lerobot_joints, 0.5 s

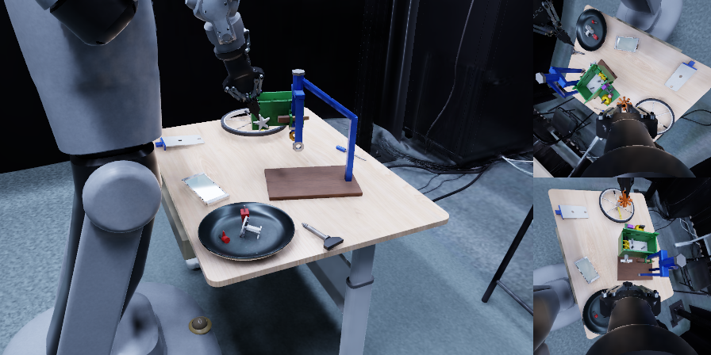R joints 72 82 -100 129 133 -29 35, 330 22 224, 35 10 -93, 91 -28 31, 0. L joints 135 7 -105 -122 9 -19 66, 396 281 249, 26 -19 -95, -48 83 -30, 16. Camera -24 -905 628, 33 81 -49, 93 -38 -1
{"right_j1.pos": 71.5, "right_j2.pos": 81.6, "right_j3.pos": -99.7, "right_j4.pos": 129.1, "right_j5.pos": 132.7, "right_j6.pos": -29.3, "right_j7.pos": 34.7, "right_grip.pos": 0, "left_j1.pos": 135.1, "left_j2.pos": 6.5, "left_j3.pos": -104.7, "left_j4.pos": -121.6, "left_j5.pos": 8.9, "left_j6.pos": -19.1, "left_j7.pos": 65.6, "left_grip.pos": 16}

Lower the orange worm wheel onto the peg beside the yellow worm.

{"right_j1.pos": 71.5, "right_j2.pos": 81.6, "right_j3.pos": -99.7, "right_j4.pos": 129.1, "right_j5.pos": 132.7, "right_j6.pos": -29.3, "right_j7.pos": 34.7, "right_grip.pos": 0, "left_j1.pos": 128.4, "left_j2.pos": 30.4, "left_j3.pos": -108.9, "left_j4.pos": -122.3, "left_j5.pos": 4.8, "left_j6.pos": -14.6, "left_j7.pos": 78.5, "left_grip.pos": 0}
